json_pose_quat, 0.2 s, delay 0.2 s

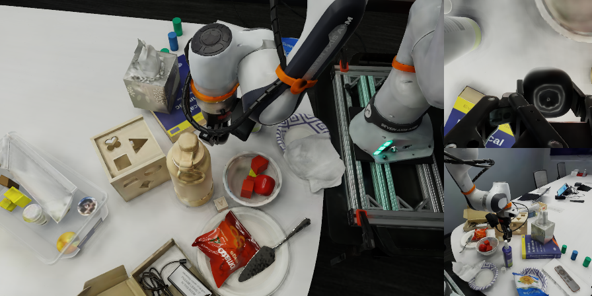R 427 53 101, -4 -4 -100, 44 90 -6, 51. Camera 398 478 848, 2 -45 -89, -100 -5 0
{"arm": {"position": [0.427, 0.053, 0.101], "rotation": [0.012, -0.226, -0.974, 0.025], "gripper": 0.051}}

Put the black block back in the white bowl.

{"arm": {"position": [0.369, 0.127, 0.120], "rotation": [-0.036, -0.177, -0.977, 0.112], "gripper": 0.011}}
